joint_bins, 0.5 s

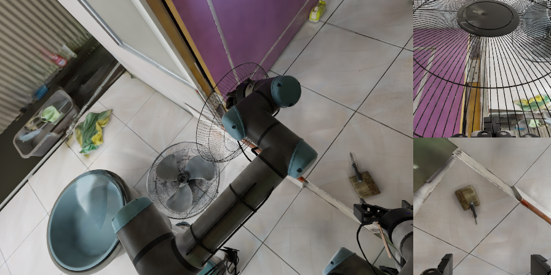R joints 59 -146 115 -84 -75 -28, 263 -228 590, 49 1 -87, -1 100 1, 88. L joints 46 -81 72 -70 -43 -105, 600 187 620, 41 62 -67, -84 55 0, 3. Camera 152 -11 1350, 35 32 -88, 10 -95 -31

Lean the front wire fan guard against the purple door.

128 128 128 128 128 128 255 129 142 113 128 128 130 0
